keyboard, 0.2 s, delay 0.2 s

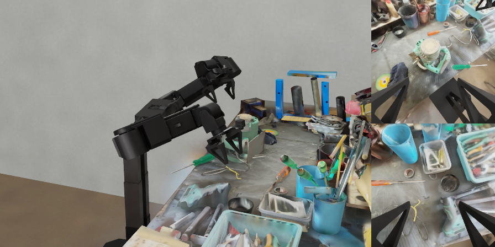R 162 631 1400, 46 83 -32, -57 0 -82, 99. L 170 567 1873, 40 72 -56, -82 1 -57, 99. Base. Camera 800, 0 34 94, 100 0 0

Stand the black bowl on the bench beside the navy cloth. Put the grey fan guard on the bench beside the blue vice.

B 10 1 0.1
